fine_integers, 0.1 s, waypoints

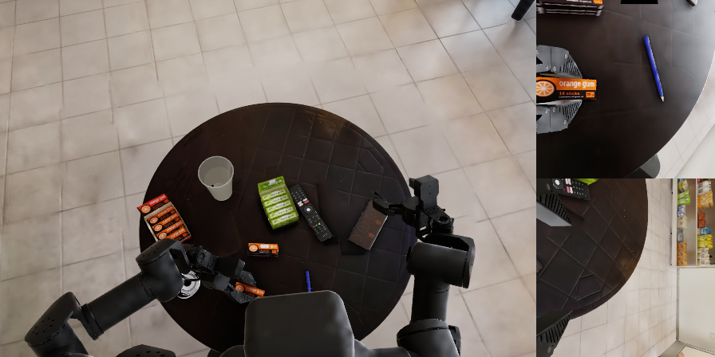R 479 -348 175, 78 20 -59, 24 -97 -2, 108. L 248 88 22, -22 -53 -82, -92 39 0, 31. Camera 32 24 1210, 44 -2 -90, -9 -100 -2
47946,-34756,17484,-26765,-3110,-13633,10780,24809,8756,2231,14366,-21580,4556,3090

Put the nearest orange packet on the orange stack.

47946,-34756,17484,-26765,-3110,-13633,10780,24807,8777,2028,14419,-21554,4598,0
